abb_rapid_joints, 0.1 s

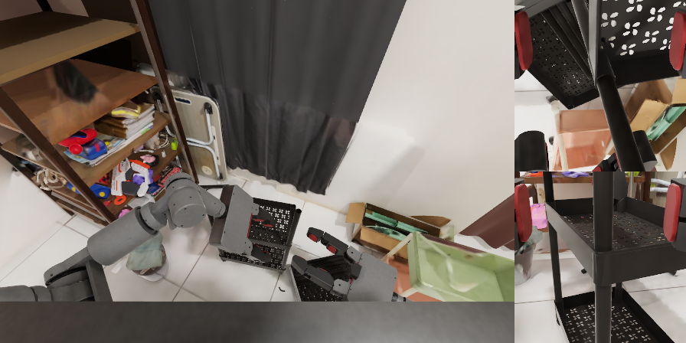R joints 102 -85 93 14 -61 81 -154, 474 -164 373, 56 83 1, 83 -56 -1, 106. L joints -113 -100 147 -88 -21 80 -138, 511 -38 349, 14 -47 -87, 94 -21 26, 106. Torso joints 192. Base. Camera 135 -1 1126, 68 0 -73, 0 -100 0
T_ROB_R: MoveAbsJ [102.0,-84.6,93.3,14.4,-61.3,81.4,-154.3], vmax, fine, tool0;
T_ROB_R: g_MoveTo 105.8;
T_ROB_L: MoveAbsJ [-112.9,-100.2,146.9,-87.7,-20.9,79.5,-138.3], vmax, fine, tool0;
T_ROB_L: g_MoveTo 106.0;
Set_torso [192.0];
Set_base [0.0,0.0,0.0];

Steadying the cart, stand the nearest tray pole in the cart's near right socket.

T_ROB_R: MoveAbsJ [101.9,-84.4,93.3,14.2,-61.3,81.7,-154.4], vmax, fine, tool0;
T_ROB_R: g_MoveTo 105.3;
T_ROB_L: MoveAbsJ [-113.1,-100.2,146.9,-88.1,-21.0,80.0,-138.5], vmax, fine, tool0;
Set_base [0.0,-0.1,0.0];
